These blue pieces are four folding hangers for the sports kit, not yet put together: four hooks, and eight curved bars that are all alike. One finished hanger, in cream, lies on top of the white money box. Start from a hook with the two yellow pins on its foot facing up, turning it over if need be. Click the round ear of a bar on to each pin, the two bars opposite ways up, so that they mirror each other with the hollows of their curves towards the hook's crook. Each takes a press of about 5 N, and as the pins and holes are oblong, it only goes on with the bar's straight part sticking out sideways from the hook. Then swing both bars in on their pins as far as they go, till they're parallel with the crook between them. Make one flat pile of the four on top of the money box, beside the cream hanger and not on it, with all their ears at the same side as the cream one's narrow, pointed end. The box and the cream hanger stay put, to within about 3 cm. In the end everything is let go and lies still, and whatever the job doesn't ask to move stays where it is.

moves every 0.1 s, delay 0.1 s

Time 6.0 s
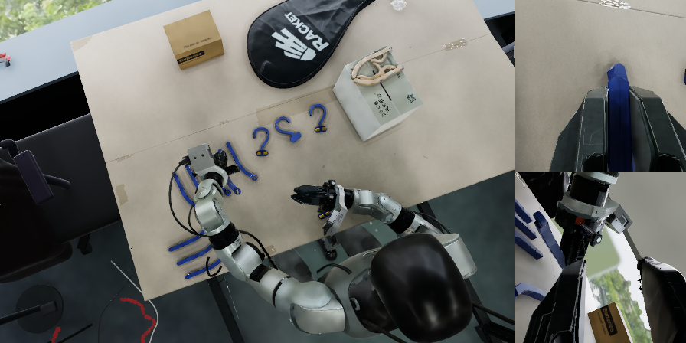C580 R519704272401485506516407534027e603716247 L477723303512563577589459521010e491698233

R476486483520485507500 L522480495505512478491
R476487483520485507500 L522480493505512478491
R485491486513489505500 L523479493505512477491
R494495489506493503500 L523478493505512478491
R500495493502496502500 L525478492505512478491
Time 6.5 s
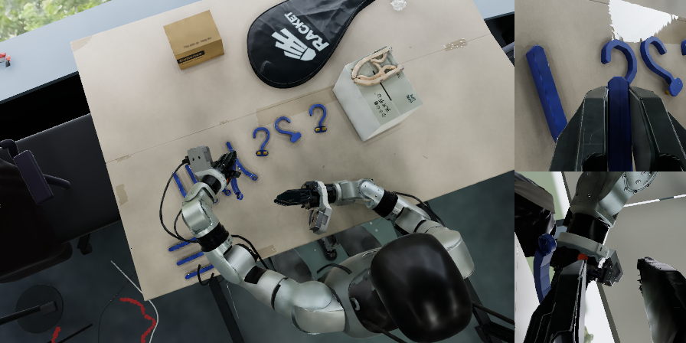C580 R510701268403480487519403513027e595714257 L485715300542550576574433503010e487693233

R500493494502497502500 L525477491505511478491
R500493494501497502500 L525476491505511477491
R500492494502497502500 L525474491506511477491e496492497
R500493495501497502500 L525474491506511478491
R499495497 L526473491506511477491
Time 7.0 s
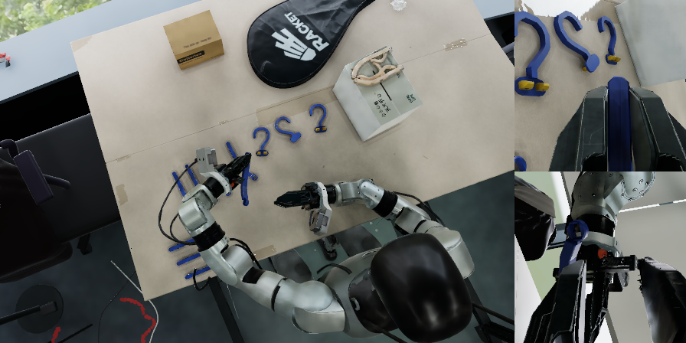C580 R510700267403479484519403512027e595714257 L496707296566530568551415488010e486690232

R499497499 L526475492506511478491
L522477492505509481491
L519480493505507484491
L511485495504504489491
L509485496504504490491
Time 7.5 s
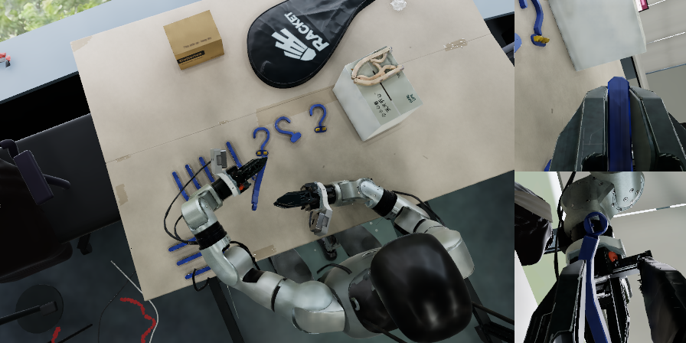C580 R510699267404478483520403512027e594714258 L505701293580510560528406479010e486691232

L508486497504503490491
L509487496503504490491
L508487496503503491491e498498497
L506487496503503492491e497496496
L506488497503502492491
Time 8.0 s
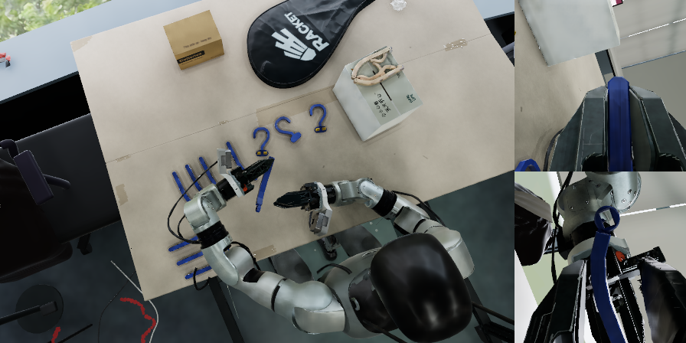C580 R510699267404478483520403512027e594714258 L509698292583501556518405475010e487692232

L508490498503503492491
L504489498503501493491
L502492499503501495491
L500492499502500496491
L499492500502500497491
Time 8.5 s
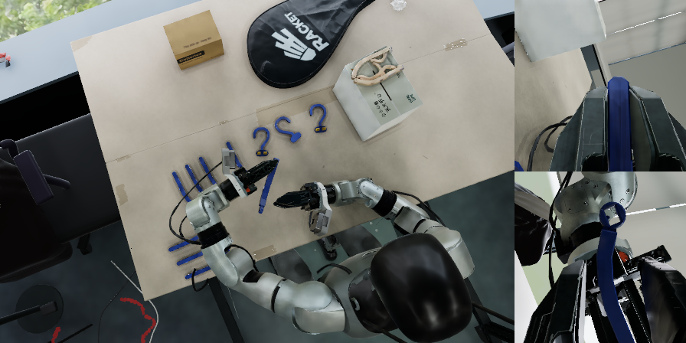C580 R510699267404478483520403512027e594714258 L511697291585496553512404474010e486692232

L499493500502499497491
L499493500502499497491
L499493500502499497491
L500496500
hold
